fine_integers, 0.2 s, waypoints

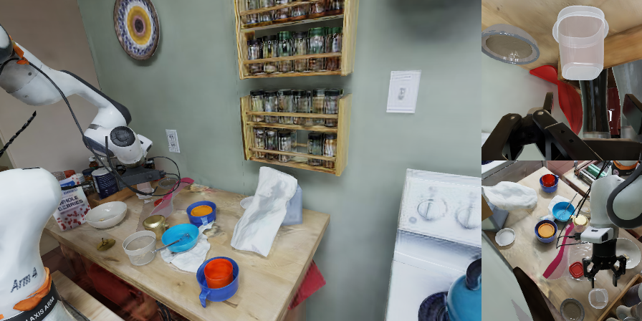R 538 336 123, 46 60 -66, -80 60 0, 73. Camera -69 -608 546, 77 53 -37, 54 -84 -8
53807,33625,12337,-10371,20916,4734,7252

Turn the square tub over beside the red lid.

54724,34701,8353,-10395,20922,4747,7271
